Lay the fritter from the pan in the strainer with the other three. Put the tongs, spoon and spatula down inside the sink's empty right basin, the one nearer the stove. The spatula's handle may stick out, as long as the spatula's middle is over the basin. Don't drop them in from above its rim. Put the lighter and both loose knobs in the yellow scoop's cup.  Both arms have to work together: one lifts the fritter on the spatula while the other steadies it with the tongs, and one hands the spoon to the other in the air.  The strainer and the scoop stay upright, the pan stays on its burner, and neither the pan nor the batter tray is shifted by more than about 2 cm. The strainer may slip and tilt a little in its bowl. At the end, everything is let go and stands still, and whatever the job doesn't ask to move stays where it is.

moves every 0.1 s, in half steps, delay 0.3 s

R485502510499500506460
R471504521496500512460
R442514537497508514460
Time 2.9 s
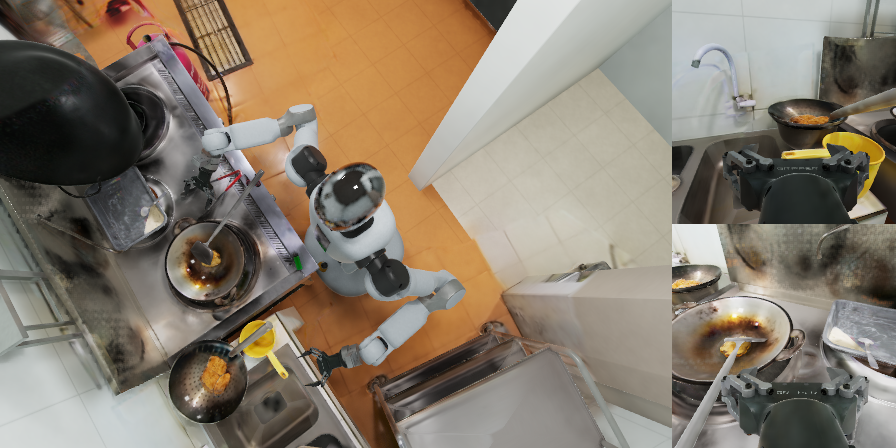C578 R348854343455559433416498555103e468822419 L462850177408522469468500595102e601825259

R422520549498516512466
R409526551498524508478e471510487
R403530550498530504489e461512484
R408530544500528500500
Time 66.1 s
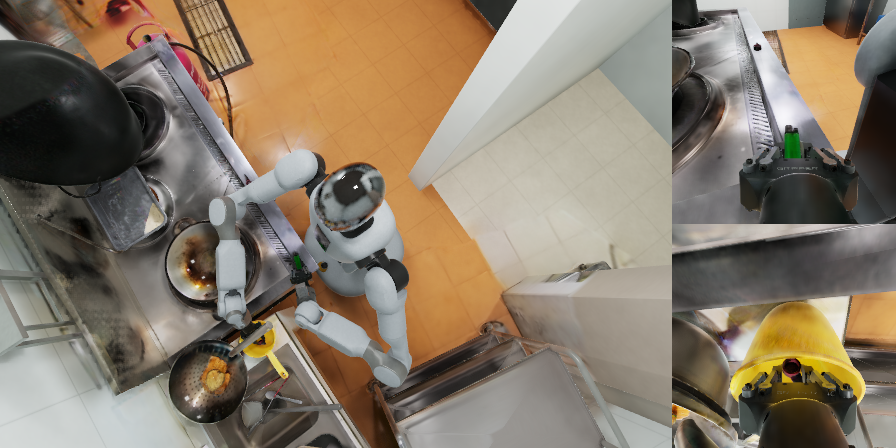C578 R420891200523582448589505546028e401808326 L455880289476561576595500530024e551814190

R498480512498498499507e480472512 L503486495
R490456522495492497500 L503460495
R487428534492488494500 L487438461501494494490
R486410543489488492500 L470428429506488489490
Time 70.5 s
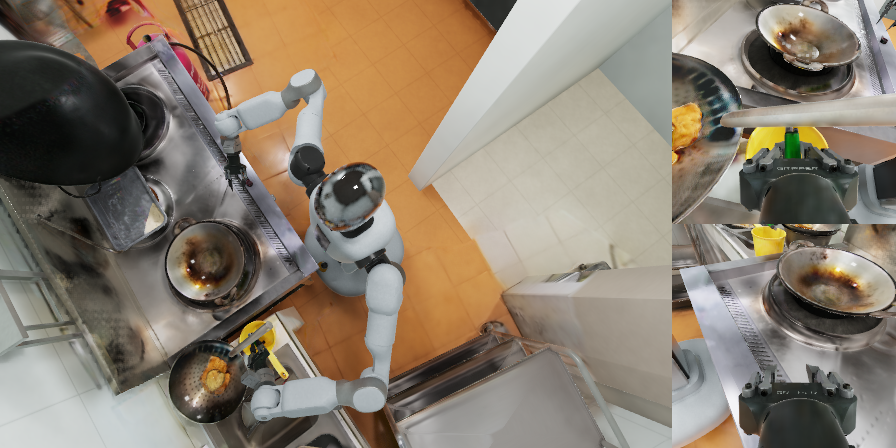C578 R392869367496574433400493498044e478790436 L415865206464575556569481570024e529791179

R513506534505504496500e509476505
R506502514e502480505
R503500504
hold
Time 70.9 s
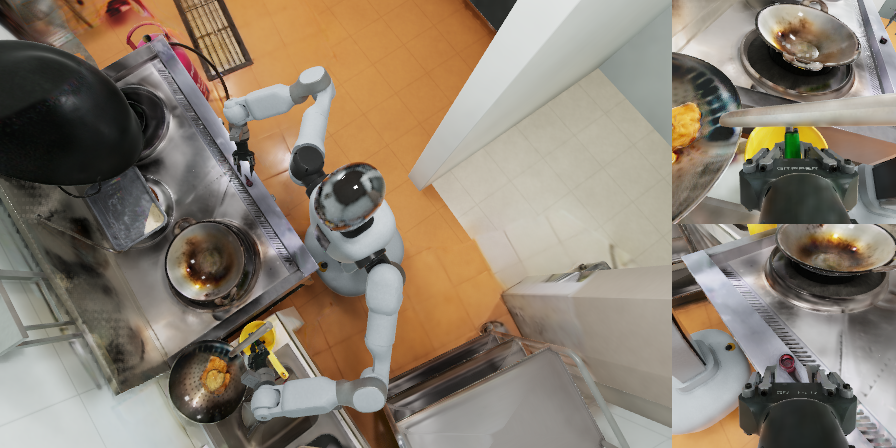C578 R396873381496578438400499505044e484787436 L415865206464575556569481570024e529791179

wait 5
R499512488 L501520503495504497490
R500526479 L502540505489508494490
R503536472 L500566513482514491490
R503536470 L501580512477516488490
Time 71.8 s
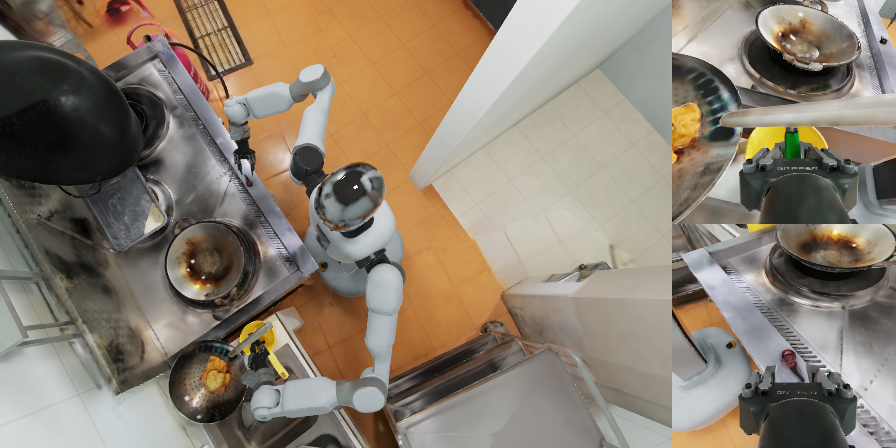C578 R396873381495579438400498505044e484786437 L415867205465576555569481570024e527791179

R503534470500500500460 L500572513482516488490
R502530471500500500460 L502560510485512490490
R502518483500500500467 L499554506487510491490
R505512496501500498475 L501552507487510491490
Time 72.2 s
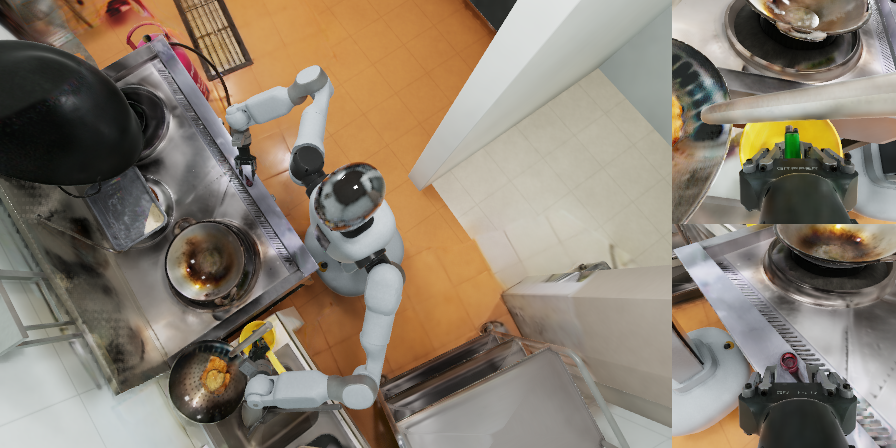C578 R397880376495579438400498505034e482787436 L415881208476585547575485564024e519793181

R505510503502500496475 L499544506488508493490
R505508503501500498475 L500540504489508494490
R507484504 L501522503493504496514
R507460504 L501506503498502499510
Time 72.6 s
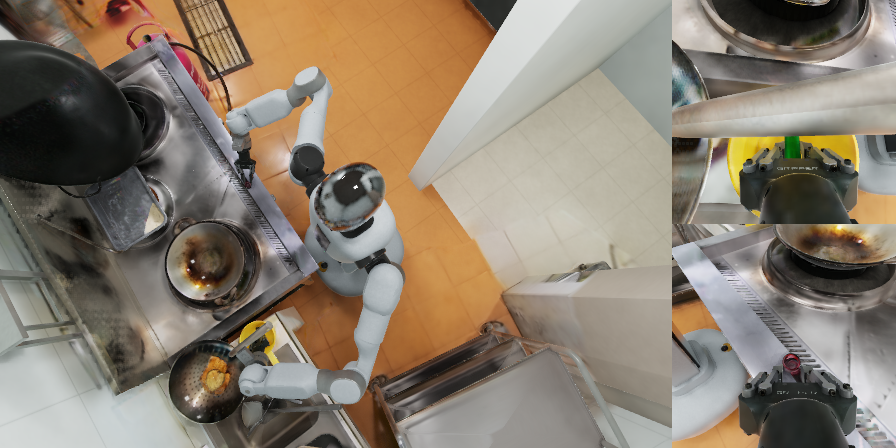C578 R396881373495578438400497505027e481788436 L415891210484590540579487560024e512794183

R496432469502494513490 L499478497505496503508
R488420437503488529490 L498458495511492506500
R488432396502478542490 L499430488518486509500
R486454377505474550490 L499412488525482513500
